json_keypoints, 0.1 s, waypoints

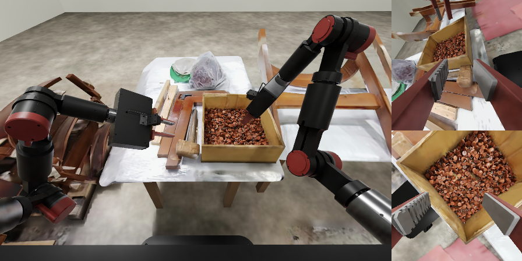R 537 -185 191, 21 25 -95, 76 -64 0, 70. L 455 80 211, 27 -76 -58, -91 0 -42, 32. Base. Head 0 47. Camera 104 -1 580, 68 1 -73, 0 -100 -1
{"right": {"points": [511.3, -214.1, 304.6, 502.1, -155.6, 190.9, 571.0, -213.6, 191.1]}, "left": {"points": [422.4, 171.7, 280.9, 431.6, 79.9, 199.8, 479.0, 80.1, 221.9]}, "base": [0.0, 0.0, 0.000], "head": [0.000, 0.818]}

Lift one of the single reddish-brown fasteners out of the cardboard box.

{"right": {"points": [511.4, -214.2, 303.6, 502.2, -155.8, 189.9, 571.0, -213.7, 190.2]}, "left": {"points": [422.7, 172.0, 279.8, 431.9, 80.0, 199.2, 478.8, 80.1, 221.0]}, "base": [15.3, -0.8, 0.003], "head": [0.000, 0.814]}
